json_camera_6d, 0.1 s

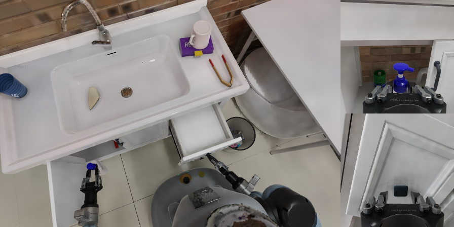R 196 215 970, -68 -63 36, 34 17 93, 50. L -368 253 916, -16 -78 61, 98 -17 4, 30. Camera 1339, 0 -30 -95
{"right": {"position": [0.196, 0.215, 0.970], "rotation": [0.649, -0.754, -0.100, 0.337, 0.166, 0.927], "gripper": 0.050}, "left": {"position": [-0.368, 0.253, 0.916], "rotation": [-0.073, -0.606, -0.792, 0.984, -0.173, 0.042], "gripper": 0.030}}

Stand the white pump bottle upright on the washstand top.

{"right": {"position": [0.196, 0.215, 0.970], "rotation": [0.649, -0.754, -0.101, 0.337, 0.167, 0.927], "gripper": 0.050}, "left": {"position": [-0.363, 0.244, 0.858], "rotation": [-0.035, -0.607, -0.794, 0.995, -0.095, 0.029], "gripper": 0.000}}
